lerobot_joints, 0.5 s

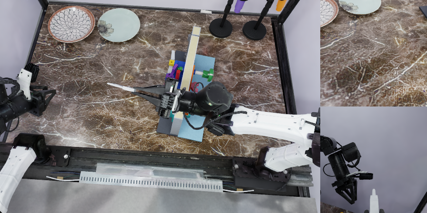R joints 73 82 50 49 -18 -26, 113 37 377, 4 96 27, 85 -18 49, 8. L joints -2 22 41 -56 19 7, 171 339 216, 73 -36 -58, -38 -92 10, 32. Camera -156 -26 926, 39 1 -92, 6 -100 2
{"right_j1.pos": 72.7, "right_j2.pos": 82.3, "right_j3.pos": 50.4, "right_j4.pos": 48.6, "right_j5.pos": -17.7, "right_j6.pos": -26.5, "right_grip.pos": 8, "left_j1.pos": -2.2, "left_j2.pos": 22.3, "left_j3.pos": 40.6, "left_j4.pos": -56.0, "left_j5.pos": 19.3, "left_j6.pos": 7.3, "left_grip.pos": 34}

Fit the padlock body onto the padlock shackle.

{"right_j1.pos": 72.7, "right_j2.pos": 82.3, "right_j3.pos": 50.4, "right_j4.pos": 48.6, "right_j5.pos": -17.7, "right_j6.pos": -26.5, "right_grip.pos": 0, "left_j1.pos": -1.4, "left_j2.pos": 35.5, "left_j3.pos": 47.8, "left_j4.pos": -64.9, "left_j5.pos": 6.7, "left_j6.pos": 30.9, "left_grip.pos": 33}
